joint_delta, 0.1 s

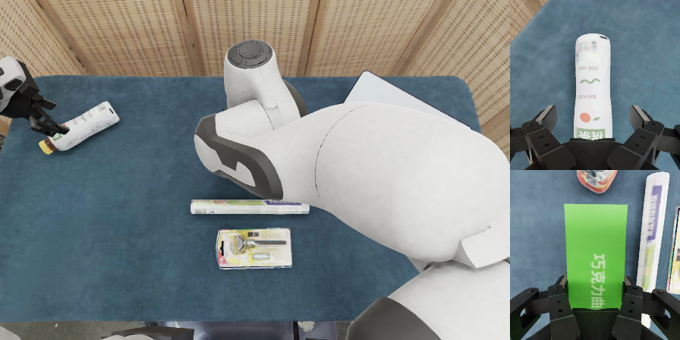R joints 29 15 0 -123 0 138 70, 498 26 138, 0 0 -100, -100 -7 0, 50. L joints 33 27 0 -110 -31 136 61, 566 536 109, 23 -28 -93, -77 -64 0, 85. Camera 144 -4 855, 39 2 -92, 7 -100 1

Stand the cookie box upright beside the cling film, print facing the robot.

R500510500495500514500499 L495560481514479548512499
